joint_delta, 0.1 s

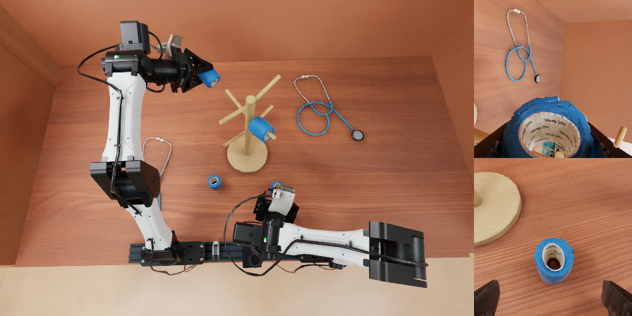R joints 80 83 42 -54 49 100, 161 -83 107, 73 -20 -65, -29 -95 -3, 74. L joints 1 120 126 -67 61 -28, 467 117 327, 26 -87 -42, 5 -42 90, 47. Camera 26 32 905, 32 1 -95, -2 -100 -2

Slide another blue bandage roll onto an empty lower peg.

R490526498513499492501 L491481476529504482485
